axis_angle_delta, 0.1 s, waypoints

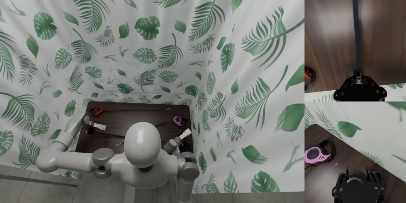R 283 -312 91, 48 -60 -64, -78 -63 0, 40. L 317 469 70, 1 -1 -100, -100 8 -1, 10. Camera -143 -15 1388, 51 -1 -86, 2 -100 2

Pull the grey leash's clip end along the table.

right position: 0.0 0.1 0.1; rotation: 0.41 0.44 -0.80 0.6; gripper: 4.0
left position: -7.6 -0.2 0.1; rotation: 0.17 0.12 0.98 2.4; gripper: 0.0
